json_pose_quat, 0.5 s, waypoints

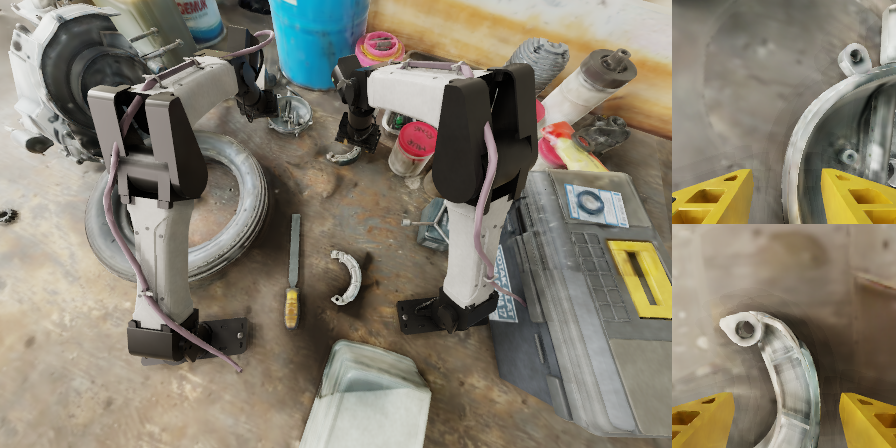R 471 -130 32, 28 -12 -95, -43 -90 -1, 57. L 600 129 33, 49 -9 -86, -3 -100 9, 35. Camera 44 1 542, 34 -8 -94, -10 -99 5
{"right": {"position": [0.471, -0.130, 0.032], "rotation": [0.027, 0.963, -0.220, 0.151], "gripper": 0.057}, "left": {"position": [0.600, 0.129, 0.033], "rotation": [0.048, 0.966, -0.005, 0.255], "gripper": 0.035}}

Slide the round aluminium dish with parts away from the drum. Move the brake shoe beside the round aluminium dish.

{"right": {"position": [0.460, -0.134, 0.018], "rotation": [0.031, 0.967, -0.216, 0.133], "gripper": 0.056}, "left": {"position": [0.600, 0.128, 0.031], "rotation": [0.047, 0.966, -0.010, 0.254], "gripper": 0.034}}
